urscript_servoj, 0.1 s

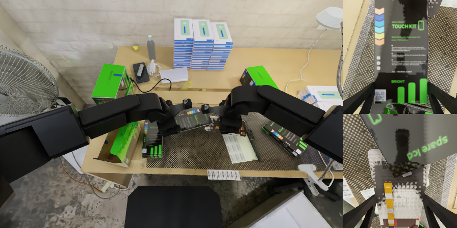R joints -35 36 60 -85 -41 38 77, 481 -190 102, 0 1 -100, 99 -17 -1, 71. L joints 38 -25 -73 87 42 -16 -54, 482 7 108, 11 -43 -90, -97 -26 1, 77. Torso joints 12. Base. Camera 217 23 647, 50 -1 -87, 0 -100 1
servoj([-0.6091, 0.6319, 1.0399, -1.4921, -0.7118, 0.6704, 1.3363]) # right
rq_move(75) # right
servoj([0.6699, -0.4361, -1.2681, 1.5198, 0.7378, -0.2811, -0.9422]) # left
rq_move(58) # left
set_torso([0.012])
set_base([0.000, 0.000, 0.0000])

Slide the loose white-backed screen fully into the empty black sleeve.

servoj([-0.6161, 0.6410, 1.0384, -1.5081, -0.7166, 0.6638, 1.3419]) # right
rq_move(126) # right
servoj([0.7755, -0.4357, -1.3237, 1.3911, 0.7450, -0.5442, -0.8466]) # left
rq_move(102) # left
set_base([0.000, 0.000, 0.0001])
